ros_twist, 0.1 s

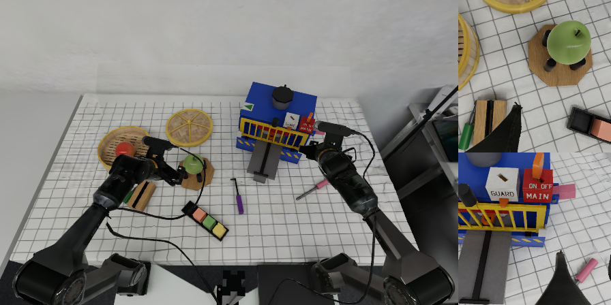R 325 -279 283, 70 -21 -68, -26 -96 2, 39. L 284 205 211, 47 -14 -87, -29 -96 0, 100. Camera -104 22 910, 55 -2 -84, 0 -100 2

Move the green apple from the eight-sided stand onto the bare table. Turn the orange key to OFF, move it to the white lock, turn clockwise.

right_twist: {linear: {x: 0.274, y: 0.046, z: -0.014}, angular: {x: -0.05, y: -0.16, z: -0.62}}
right_gripper: {position: 0.038}
left_twist: {linear: {x: 0.179, y: -0.107, z: -0.161}, angular: {x: 0.16, y: 0.44, z: -0.17}}
left_gripper: {position: 0.100}
